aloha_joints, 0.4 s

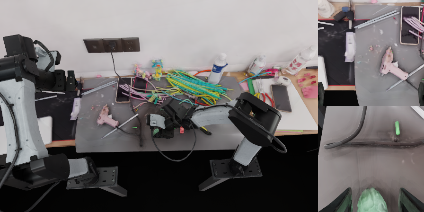R joints 52 99 44 0 -23 -29, 185 29 41, 2 65 -76, 100 -3 1, 51. L joints 13 76 98 -83 6 11, 274 357 323, 49 1 -87, 1 -100 0, 98. Camera -146 24 861, 49 -2 -87, -6 -100 -1
[0.232, 1.323, 1.703, -1.450, 0.103, 0.196, 1.00, 0.909, 1.722, 0.766, -0.004, -0.394, -0.514, 0.52]

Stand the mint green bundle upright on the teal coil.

[0.232, 1.323, 1.703, -1.450, 0.103, 0.196, 1.00, 0.908, 1.727, 0.751, -0.008, -0.390, -0.506, 0.46]
